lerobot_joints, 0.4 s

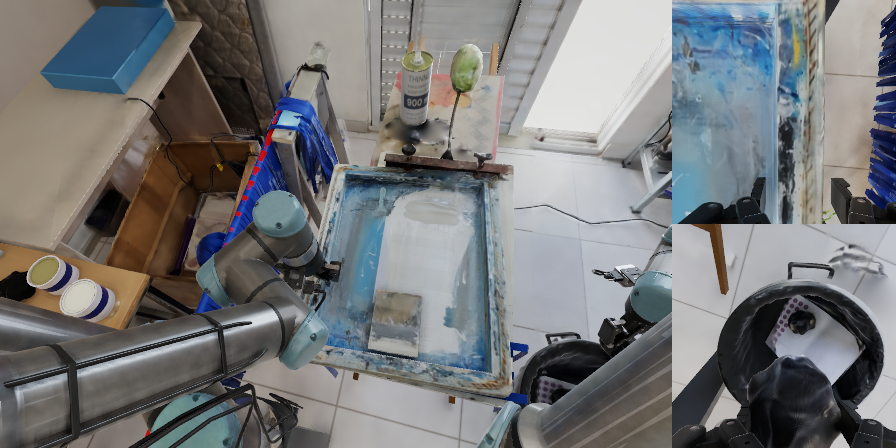R joints 57 -59 126 -142 -105 127, 369 -443 -96, -35 -8 -93, 36 -93 -5, 71. L joints 58 -96 148 -145 -88 -37, 341 236 29, 7 1 -100, -8 100 0, 57. Camera 58 16 775, 49 24 -84, 25 -96 -13
{"right_j1.pos": 56.8, "right_j2.pos": -59.2, "right_j3.pos": 126.4, "right_j4.pos": -142.1, "right_j5.pos": -105.1, "right_j6.pos": 127.4, "right_grip.pos": 81, "left_j1.pos": 57.7, "left_j2.pos": -96.0, "left_j3.pos": 148.0, "left_j4.pos": -145.1, "left_j5.pos": -87.5, "left_j6.pos": -36.5, "left_grip.pos": 65}

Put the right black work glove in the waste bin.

{"right_j1.pos": 48.5, "right_j2.pos": -40.2, "right_j3.pos": 123.0, "right_j4.pos": -161.8, "right_j5.pos": -101.1, "right_j6.pos": 129.0, "right_grip.pos": 35, "left_j1.pos": 57.7, "left_j2.pos": -96.0, "left_j3.pos": 148.0, "left_j4.pos": -145.1, "left_j5.pos": -87.5, "left_j6.pos": -36.5, "left_grip.pos": 64}
